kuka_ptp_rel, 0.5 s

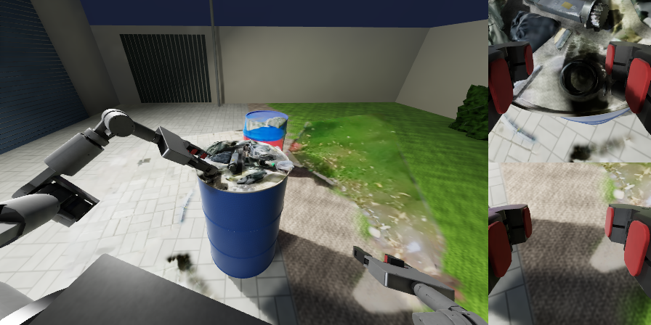R joints 104 -89 71 90 -12 -58 -158, 705 -416 658, 75 -2 -67, -1 -100 2, 106. L joints -138 -45 119 -95 -61 72 19, 785 432 948, 64 -34 -69, -65 -72 -25, 106. Torso joints 478. Base. Head 18 33. Camera 127 16 1430, 80 26 -54, 31 -95 0

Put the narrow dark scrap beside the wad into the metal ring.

L: PTP_REL {A1 0.39, A2 1.01, A3 -1.19, A4 1.40, A5 -3.00, A6 -0.27, A7 3.46}
L: GRIP(105.8)
SET_base({forward 0.0, left 0.0, turn_left 0.11})
